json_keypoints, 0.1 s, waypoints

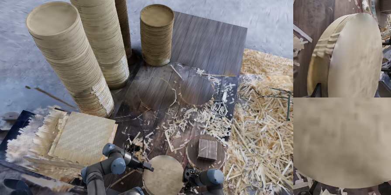R 315 -94 59, -4 41 -91, 100 10 0, 88. L 296 123 98, 6 -76 -65, 6 -64 76, 88. Camera -38 14 1502, 50 18 -85, 35 -94 0
{"right": {"points": [320.5, -143.8, 168.3, 261.7, -99.6, 59.3, 368.7, -88.8, 59.0]}, "left": {"points": [289.1, 214.1, 175.1, 299.3, 88.1, 138.8, 293.1, 157.3, 56.6]}}

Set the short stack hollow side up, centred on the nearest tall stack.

{"right": {"points": [322.8, -145.4, 173.6, 264.5, -100.4, 64.7, 371.5, -89.9, 64.8]}, "left": {"points": [292.5, 211.4, 179.6, 303.0, 85.4, 143.4, 297.1, 154.5, 61.1]}}
